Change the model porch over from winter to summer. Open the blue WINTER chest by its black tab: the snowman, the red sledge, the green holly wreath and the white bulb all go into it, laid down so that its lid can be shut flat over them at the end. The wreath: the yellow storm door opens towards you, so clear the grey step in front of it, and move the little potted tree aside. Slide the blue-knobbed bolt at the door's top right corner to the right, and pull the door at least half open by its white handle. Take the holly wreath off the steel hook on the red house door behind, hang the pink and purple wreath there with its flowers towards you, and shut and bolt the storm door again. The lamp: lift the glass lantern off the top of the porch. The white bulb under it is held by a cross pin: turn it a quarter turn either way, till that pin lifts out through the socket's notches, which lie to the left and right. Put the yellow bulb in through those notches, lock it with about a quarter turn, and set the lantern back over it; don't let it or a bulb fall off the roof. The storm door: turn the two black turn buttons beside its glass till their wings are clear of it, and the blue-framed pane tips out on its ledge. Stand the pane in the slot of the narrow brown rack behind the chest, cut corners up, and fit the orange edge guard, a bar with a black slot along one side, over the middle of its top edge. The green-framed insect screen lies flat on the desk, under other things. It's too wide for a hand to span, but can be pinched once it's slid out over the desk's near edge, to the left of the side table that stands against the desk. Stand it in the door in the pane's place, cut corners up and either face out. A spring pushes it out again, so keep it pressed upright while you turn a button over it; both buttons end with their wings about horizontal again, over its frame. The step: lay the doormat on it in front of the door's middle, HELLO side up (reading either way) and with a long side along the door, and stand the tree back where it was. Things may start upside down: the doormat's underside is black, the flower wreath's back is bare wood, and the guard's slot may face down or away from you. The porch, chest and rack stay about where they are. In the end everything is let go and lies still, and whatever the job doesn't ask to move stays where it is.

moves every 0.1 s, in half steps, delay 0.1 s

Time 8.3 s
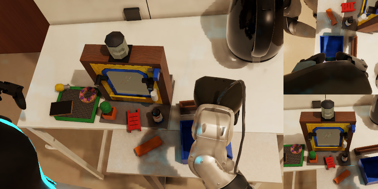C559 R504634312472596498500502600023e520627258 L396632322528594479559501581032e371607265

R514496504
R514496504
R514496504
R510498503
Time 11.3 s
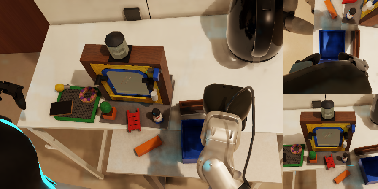C559 R511641312474597499502502600042e521628251 L396632322528594479559501581032e371607265

R560496500501500503505
R562506501503500502505
R569514500503500502505
R560514500502502501505
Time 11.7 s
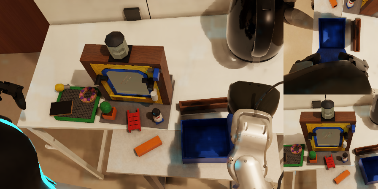C559 R523642311474596499502502600042e523625248 L396632322528594479559501581032e371607265

R553520500502502501505
R550528501503500499505
R551532499503500499505
R537528496
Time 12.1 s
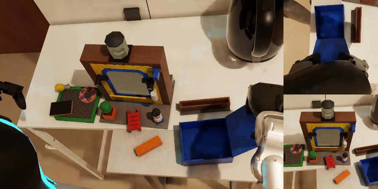C559 R529645312472596500499500600043e524624246 L396632322528594479559501581032e371607265

R539534492498506496500
R534538489497508498500
R520524498
R516520500
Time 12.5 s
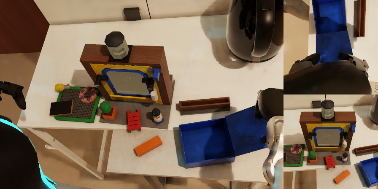C559 R535651311473596500502501600044e524624246 L396632322528594479559501581032e371607265

R514518499
R512514500
R512512500
R512512500
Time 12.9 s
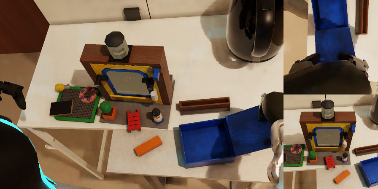C559 R537654311473596499502501600044e524624246 L396632322528594479559501581032e371607265

R511508502
R506504501
hold
hold
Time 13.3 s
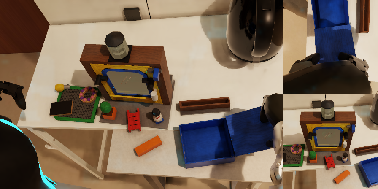C559 R538655311473596499502501600044e524624246 L396632322528594479559501581032e371607265

hold
R501470503
R498444503501500498500
R466422520499492497505
R436416535498486496505
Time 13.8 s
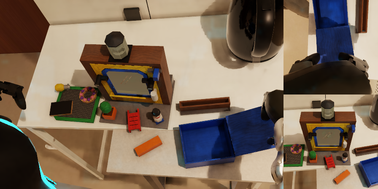C559 R537648312474597498501502600044e525622249 L396632322528594479559501581032e371607265

R413418542499482495506
R407424541495480493506
R409426542496480491507
R408428544496480491507
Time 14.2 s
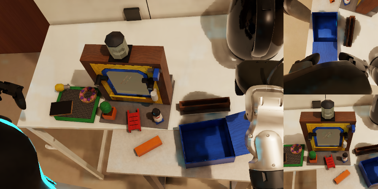C559 R520632321479598496487501599045e525619259 L396632322528594479559501581032e371607265

R407432541496480491508
R408432539498480492508
R408436539498478492509
R407438541499478490508
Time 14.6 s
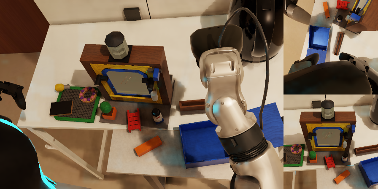C559 R503617329485599495472500596048e521612275 L396632322528594479559501581032e371607265

R421452538498484492509
R433464533498486492508
R441470531500488493507
R458478522499492495506
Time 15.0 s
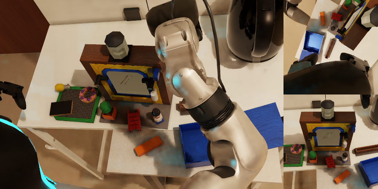C559 R488608336490599495461501592052e514606286 L396632322528594479559501581032e371607265

R457482523500492496506
R445482528501490494506
R432478535504486493505
R456484525504492493505
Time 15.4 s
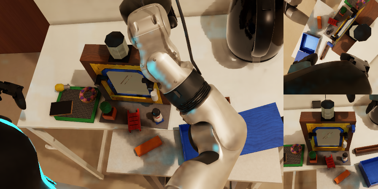C559 R478605340493600495453502588053e507602292 L396632322528594479559501581032e371607265

R455494527504492493505
R451500529504490493505
R445500531506490494505
R460500525505492496505
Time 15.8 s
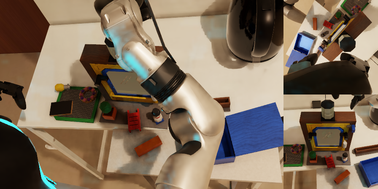C559 R469605344497600496447502585053e500600295 L396632322528594479559501581032e371607265

R467502521505494496505
R474504517503496495505
R478504515503496495505
R482500515505496496505
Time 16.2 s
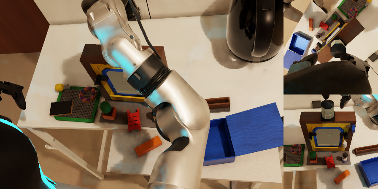C559 R464607347499600496445502583053e496599297 L396632322528594479559501581031e371607265

R484500512504496498505
R483498509
R483498509504498498500
R483498509505498496500
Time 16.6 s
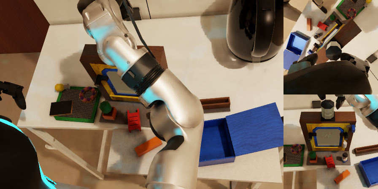C559 R461608349499600497443502582054e494599297 L396632322528594479559501581031e371607265

R488496509505498496500
R493494505
R496492502
R495492501
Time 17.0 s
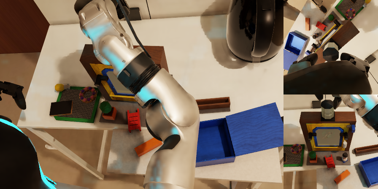C559 R460609350500600497443502582054e493598297 L396632322528594479559501581031e371607265

R495492501
R496492502
R497494501
hold
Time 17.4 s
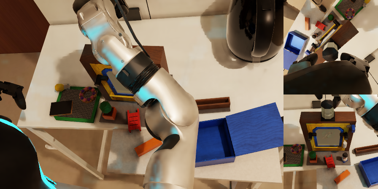C559 R460608350501600498442502582054e492598298 L396632322528594479559501581031e371607265

hold
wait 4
R500512500
R500522500
R500526500
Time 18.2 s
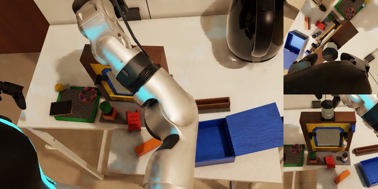C559 R460610350501600499443502582054e492599297 L396632322528594479559501581031e371607265

R500520500
R500516500
R500518500
R500520500
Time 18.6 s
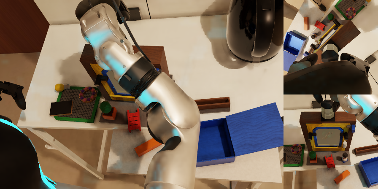C559 R460613350501600499442502582054e493601297 L396632322528594479559501581031e371607265

R500518500
R500514500
R500510500
R500506500
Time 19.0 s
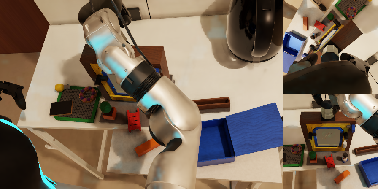C559 R460615350501600499442502582054e493603297 L396632322528594479559501581031e371607265

R500504500501500503460
R500502500499500502460
R500502500499500502460
R500502500500500500465
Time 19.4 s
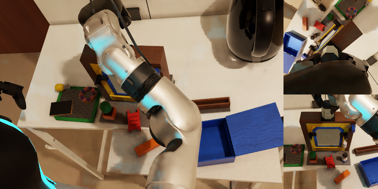C559 R460615350501600499442501582039e493603297 L396632322528594479559501581031e371607265

R500502500500500500465
R500502500500500500465
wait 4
R500480500
R500458500
R500436500
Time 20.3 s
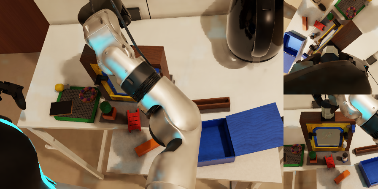C559 R460613350502600500442501582039e493601297 L396632322528594479559501581031e371607265

R500428500
R503440479497492501490
R506456457498484499490
R501484434501474498490
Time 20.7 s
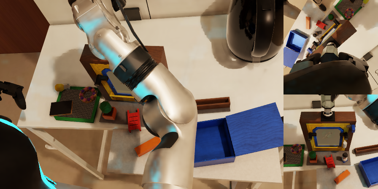C559 R461602347502600499440502580039e494597297 L396632322528594479559501581031e371607265

R494506423501470498490
R491520419503468499490
R488526424504470500490
R488532429504470500490
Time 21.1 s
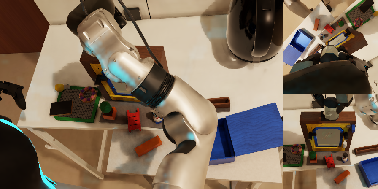C559 R460606334503600500427502568039e500603295 L396632322528594479559501581031e371607265

R486538432504470500490
R490522453503480499490
R490528457503480499490
R489542455501478498490
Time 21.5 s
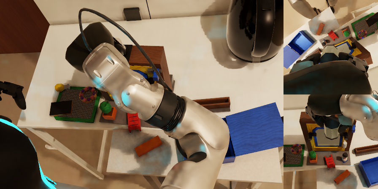C559 R459612325502600501418501557039e504611291 L396632322528594479559501581031e371607265

R488556445501472498490
R490536462504480498490
R488538465504480498490
R486550464503478499490
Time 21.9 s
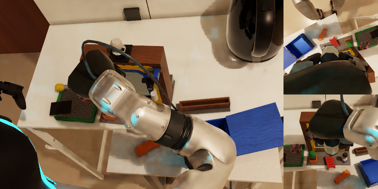C559 R457621317502600502411501546039e507618287 L396632322528594479559501581031e371607265

R485564457501474498490
R489542471501482498490
R487544474501482498490
R484556472500480500490
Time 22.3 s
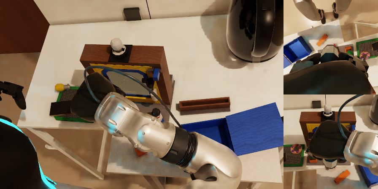C559 R455630311502600501407501536039e508623281 L396632322528594479559501581031e371607265

R483572465498476499490
R486550476501482498490
R486552480501482498490
R486564480500482500490
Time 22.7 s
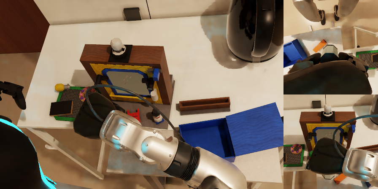C559 R452640306501600501403501525039e510628276 L396632322528594479559501581031e371607265

R483576477497480501490
R482576478497480501490
R482572483497482501490
R486564485497486501490
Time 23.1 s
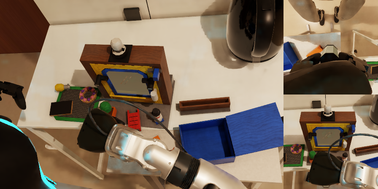C559 R450653303500600500401500515039e510630272 L396632322528594479559501581031e371607265

R488552489497488501490
R492542491497492501490
R492534491497494501490
R494528490497494501490
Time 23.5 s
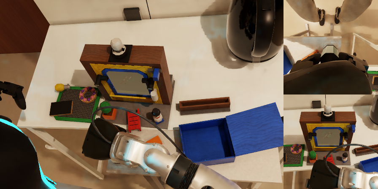C559 R449661302501600500401501511039e509632270 L396632322528594479559501581031e371607265

R493518492
R495516493
R496518491
R496520491
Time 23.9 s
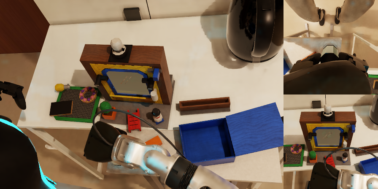C559 R449664302501600500400501509039e509632270 L396632322528594479559501581031e371607265

R495518493
R495516493
R496510491
R496506491
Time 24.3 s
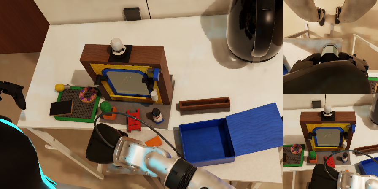C559 R449667302501600500400501509039e508633269 L396632322528594479559501581031e371607265

R495502493
R495502493
R495502493497498501524
R495502493497498501524
R497502494497498501519
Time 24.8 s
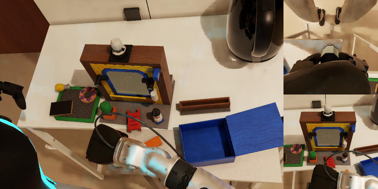C559 R449667302501600500400501509044e508633269 L396632322528594479559501581031e371607265

R499502495497500501512
R499500497499500502509
R499500497499500502507
R498498499500500500506
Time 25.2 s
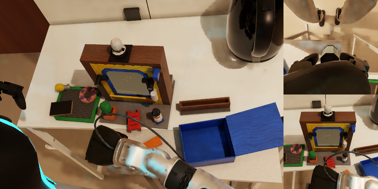C559 R448667301501600499400501509050e508633269 L396632322528594479559501581031e371607265

R500498500500500500506
R500500500500500500505
R500500500500500500505
R500500500500500500505
R500500500500500500505
R500500500500500500505
R502472501
R501444503
R506420522510510494496
R515414538519522488500
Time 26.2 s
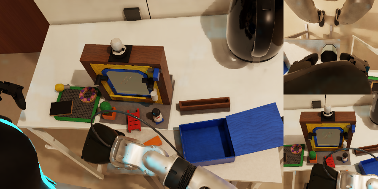C559 R448659302502600500400502509051e508632272 L396632322528594479559501581031e371607265

R520416553525530484500
R522418559528532484500
R523424564529534482500
R523430564530536480500
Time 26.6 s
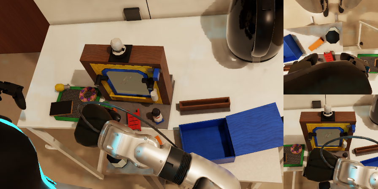C559 R451646311514598514404510526051e506629278 L396632322528594479559501581031e371607265

R521434563528538479494
R521436563528538479494
R523440564528538479493
R523444564528538479495
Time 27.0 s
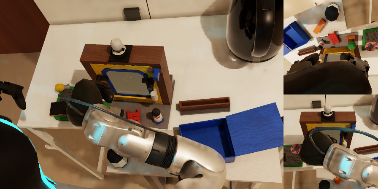C559 R453634321530592527412515546047e500624285 L396632322528594479559501581031e371607265

R520446565527540481494
R519446564527540481495
R517448563528540479500
R517450563528538479500
